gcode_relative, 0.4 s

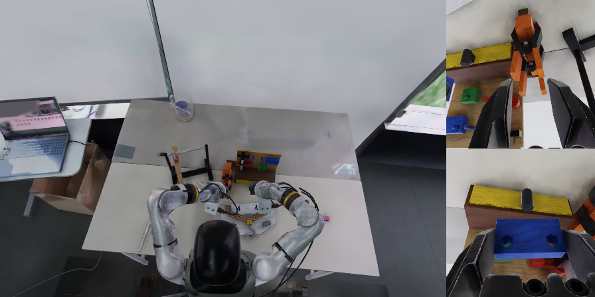R 333 -147 128, 48 7 -88, -12 99 1, 56. L 312 5 150, 48 -16 -86, 33 94 1, 28. Camera -90 -17 1136, 51 2 -86, 4 -100 0

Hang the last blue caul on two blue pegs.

T1 G91 G1 X30.4 Y6.5 Z16.6 A0.0 B-0.1 C-6.6 S14.5
T2 G91 G1 X0.0 Y0.0 Z0.0 A0.0 B0.0 C0.0 S28.1
